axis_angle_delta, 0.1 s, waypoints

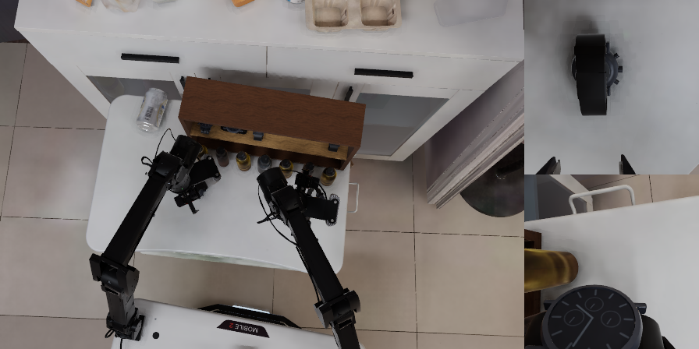R 404 -118 112, 30 -41 -86, -94 2 -33, 70. L 378 218 108, 1 1 -100, -80 -59 -1, 35. Camera 171 -27 1394, 21 4 -98, 18 -98 0

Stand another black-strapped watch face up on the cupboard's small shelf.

right position: 1.2 0.0 2.1; rotation: -0.59 -0.37 0.72 11.9; gripper: 2.9
left position: 0.1 0.0 0.1; rotation: 0.68 0.49 0.55 0.3; gripper: 3.6
